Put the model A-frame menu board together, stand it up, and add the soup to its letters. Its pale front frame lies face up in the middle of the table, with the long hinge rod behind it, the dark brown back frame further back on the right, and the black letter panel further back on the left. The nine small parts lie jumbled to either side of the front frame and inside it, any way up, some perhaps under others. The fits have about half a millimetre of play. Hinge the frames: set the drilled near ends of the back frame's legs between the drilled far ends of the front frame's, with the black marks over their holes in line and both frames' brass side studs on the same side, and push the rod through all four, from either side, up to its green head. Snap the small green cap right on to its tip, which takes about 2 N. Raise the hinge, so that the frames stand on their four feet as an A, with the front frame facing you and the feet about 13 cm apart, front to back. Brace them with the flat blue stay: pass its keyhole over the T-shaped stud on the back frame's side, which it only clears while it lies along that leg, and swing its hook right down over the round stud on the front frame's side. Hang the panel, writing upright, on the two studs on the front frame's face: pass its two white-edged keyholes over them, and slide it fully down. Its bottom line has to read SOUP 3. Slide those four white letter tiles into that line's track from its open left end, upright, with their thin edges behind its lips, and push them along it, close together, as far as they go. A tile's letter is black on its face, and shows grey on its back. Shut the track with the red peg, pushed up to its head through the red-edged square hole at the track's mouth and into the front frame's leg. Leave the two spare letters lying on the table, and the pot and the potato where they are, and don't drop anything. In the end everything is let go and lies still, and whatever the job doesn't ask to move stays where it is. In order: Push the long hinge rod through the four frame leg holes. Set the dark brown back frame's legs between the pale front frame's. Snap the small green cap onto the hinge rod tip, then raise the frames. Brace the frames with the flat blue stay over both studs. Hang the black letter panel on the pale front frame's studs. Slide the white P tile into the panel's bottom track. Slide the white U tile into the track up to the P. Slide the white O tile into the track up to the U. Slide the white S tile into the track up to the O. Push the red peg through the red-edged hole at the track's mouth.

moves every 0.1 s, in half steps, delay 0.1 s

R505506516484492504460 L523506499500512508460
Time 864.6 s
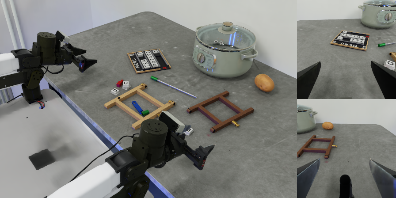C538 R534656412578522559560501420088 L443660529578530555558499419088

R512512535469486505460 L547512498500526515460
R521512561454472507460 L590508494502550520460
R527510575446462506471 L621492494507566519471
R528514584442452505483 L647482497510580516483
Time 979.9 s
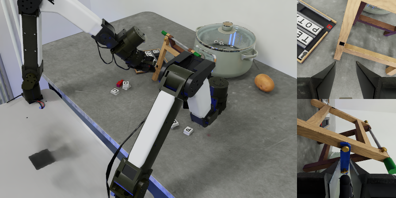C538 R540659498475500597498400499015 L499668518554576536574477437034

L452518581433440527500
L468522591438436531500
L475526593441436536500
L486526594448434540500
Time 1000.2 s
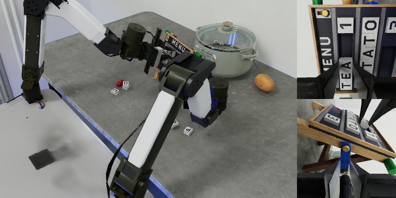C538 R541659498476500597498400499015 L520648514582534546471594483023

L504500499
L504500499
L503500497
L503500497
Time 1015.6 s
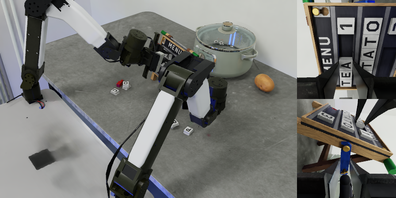C538 R538659498472499596497400498015 L517651513575534557472594481023

R508500502 L503502490
R508500502 L504502489
R508500502 L504502489
R508500500 L503502490
R506500500 L503502490
R506500500 L504502489
R506500500 L505502491
R506500500 L505502491
R506500500 L504502489
R506500502 L503502490
R506500502 L503502490
R504500501 L505502491
R504500499 L505502491
R504500499 L503502490
R504500501 L503502490
R504500501 L505502491
R504500501 L504502489
R504500499 L502502494498502499490
L501500498
L501500498500500500490
L501500498
R504500501501502498514 L500500500500500500514
R504500501501502498511 L500500500500500500509
R501498498500500500508 L500500500502500501505
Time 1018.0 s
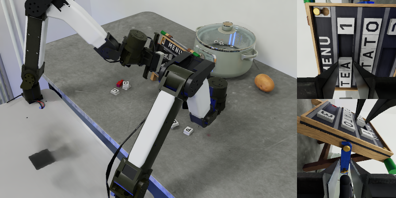C538 R540660498476500597497400499022 L517652512575535556473594479029

R480490498503490499500 L501492504
R480492498503488499500 L501494504
R480492498503488499500 L499494504
R487494475503490499500 L482488490
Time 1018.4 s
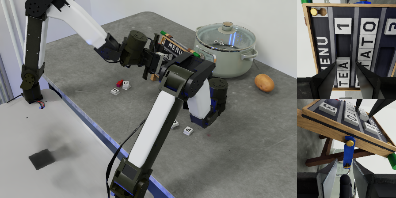C538 R542661498479500598498400500026 L517652512575535556472594479032

R494496452501492498500 L465482479
R496500444492494493507 L455484484494496498500
R496494453484496483507 L453486496486494498500
R484500449463492463500 L439496515468486496500
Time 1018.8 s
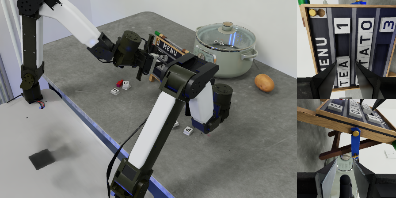C538 R542662490477506597498400505030 L511651508576537554470593478032

R477518438444488451500 L424504529456478495500
R472530427431484445500 L402510539439468494500
R472540422427482446500 L393502542428462490500
R473538418424476447500 L385502542423456491500
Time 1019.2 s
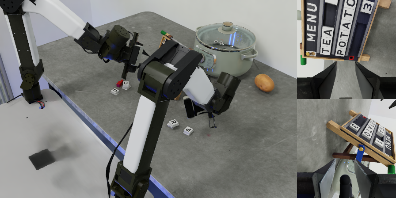C538 R539665478479545587472412539033 L495655512568554549472581449031

R472532420426470450500 L383508539425454493500
R475526419424468454500 L383510541428448496500
R477524418425466458500 L383510539431446500500
R479522418424464462500 L381510539436442503500
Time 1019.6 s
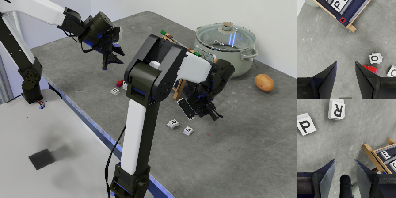C538 R535671463486585551443452566033 L471659519554576537493547412031

R481520419423462466500 L382510537439442506500
R484514436438470477500 L388508537445442508500
R489508453457478484500 L395502535451442510500
R496500478478486491500 L428494528469458505500
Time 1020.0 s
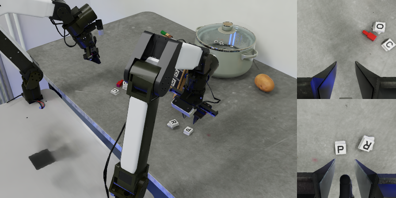C538 R532675450497600508425493566033 L448664525536591519527510404031

R498498493489490495500 L457492522484474504500
R499494504497494497500 L486488519498486499500
R498494506 L497484518503492497500
R500494508 L503482518508496494500
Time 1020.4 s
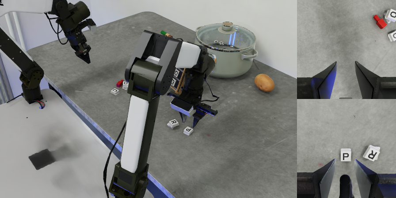C538 R531676447500600499422501563033 L439665526528595510542498409031

R500494508 L507482519508498494500
R500494508 L509482519510498495500
R500494508 L509484518510498495500
R500494508 L509482518510498495500
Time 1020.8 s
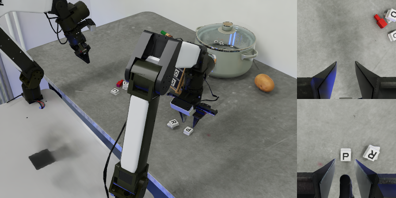C538 R531676447500600498422501563033 L438665526528596510543497410031

R500496506 L509482519510498495500
L505486516510498495500
L503492511507500498500
L500496506
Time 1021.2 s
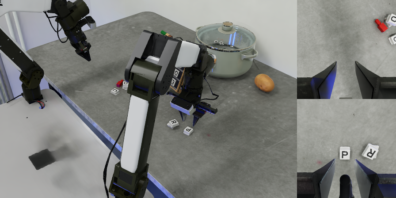C538 R531675448500600499421501562033 L439663528530594513543499410031

hold
hold
hold
hold
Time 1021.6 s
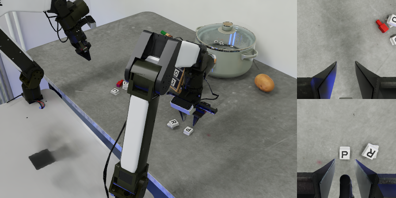C538 R531675448500600499421501562033 L439663529530594514543500410031

R500514500
R500524500
R500526500
R502524501
R503522499
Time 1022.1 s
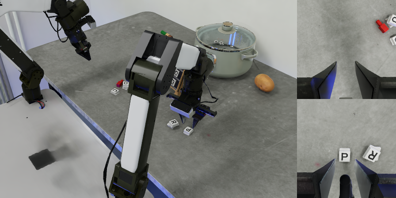C538 R531678448500600500421501562033 L439663529530594514543500410031

R501522498
R501520498
R501518498
R501518498
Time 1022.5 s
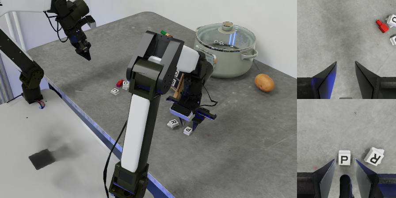C538 R531681448501600500421501561033 L439663529530594514543500410031

R501514498
R501510498
R501506498500502500476
R501506496500502500476
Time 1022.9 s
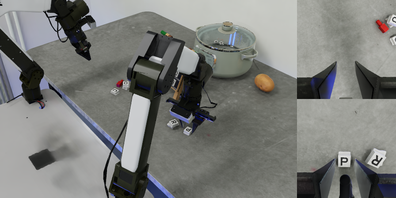C538 R531683448501600500421501561033 L439663529530594514543500410031

R501506496499500502486
R501506498499500502489
R499504497500500500489
R501504498500500500489
R501504498
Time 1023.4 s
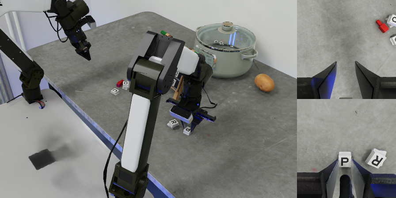C538 R531683448501600500421500561021 L439663529530594514543500410031

R501504498
R501504498
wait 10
R498480499 L502500501
R498456499
R493448508501514496490
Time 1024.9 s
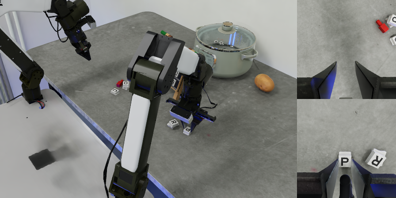C538 R531682448500600500421500561021 L439663529530594514543500410031

R490450518506526494490
R479464540512554487490
R475474555520574481490
R472478569527586479490
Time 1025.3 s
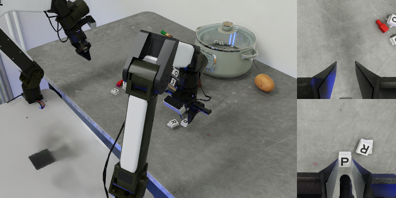C538 R529676452506600503435502576021 L439663529530594514543500410031

R474478570533592481490
R474478571538592485490
R474480571542592486490
R474480571547590489490
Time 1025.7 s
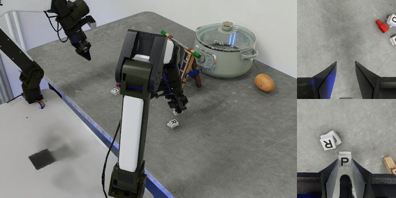C538 R523674464523597512481492598021 L439663529530594514543500410031

R473480573551588491490
R473478575554586494490
R473476575557584497490
R473474575563580499490
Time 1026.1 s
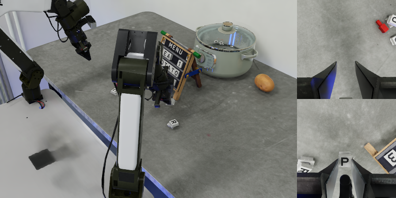C538 R517673475538590522529466589021 L439663529530594514543500410031

R472474577567580500490
R471472579570576503490
R473472580574574504490
R474470578578570505490
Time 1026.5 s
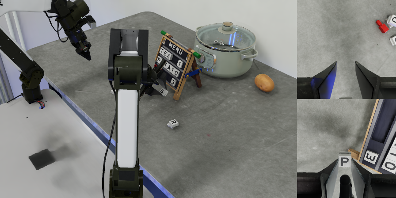C538 R511672487552579531561440551021 L439663529530594514543500410031

R472470577581568508490
R470468577585564510490
R472468577586562512490
R470468577588558513490
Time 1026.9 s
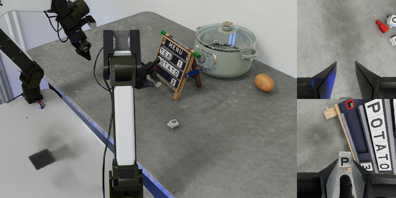C538 R506671500564565540573432495021 L439663529530594514543500410031

R471466575590554513490
R471466575593550516490
R471466573595546517490
R481468561585538516490
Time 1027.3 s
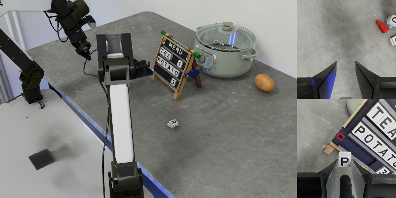C538 R500670513573548547568453444021 L439663529530594514543500410031

R487472548573530514490
R506478542548518508490
R518484537526510504490
R521486527512504502490
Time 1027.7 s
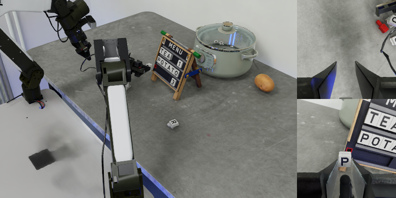C538 R498669522578537551560480423021 L439663529530594514543500410031

R519488519508504500490
R510488514506502500490
R502488513506500500490
R499486510506500500490
